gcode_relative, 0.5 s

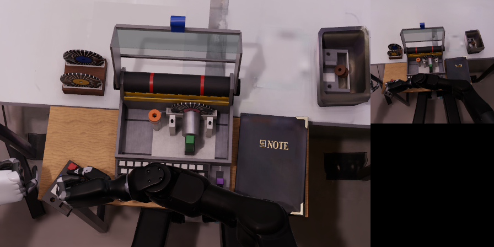R 406 222 58, 52 58 -63, -68 72 11, 15, tips -28 95 159, -33 135 174, -34 100 113, -51 109 108, -69 116 101. L 418 305 92, 76 -17 -62, -21 -98 1, 37, tips -11 106 153, -10 170 148, 8 124 97, 22 122 94, 44 125 93. Camera 157 -28 1267, 28 -1 -96, -2 -100 0

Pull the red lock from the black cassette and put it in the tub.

T1 G91 G1 X6.4 Y-10.5 Z5.4 A-2.9 B15.6 C-12.0 S21.5
T2 G91 G1 X0.0 Y0.0 Z0.0 A0.0 B0.0 C0.0 S42.3
